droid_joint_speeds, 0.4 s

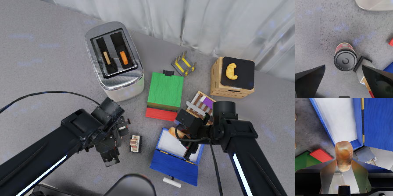R joints 11 111 72 -48 -31 -57, 325 -99 111, -10 51 -86, -91 30 28, 30. L joints -23 93 57 -50 -1 121, 263 147 124, 3 -1 -100, 59 -81 2, 73. Camera 245 5 797, 25 7 -97, 27 -96 0

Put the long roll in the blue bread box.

[0.06, 0.05, -0.07, 0.06, 0.01, -0.11, 1.00, 0.00, 0.00, 0.00, 0.00, 0.00, 0.00, 0.11]
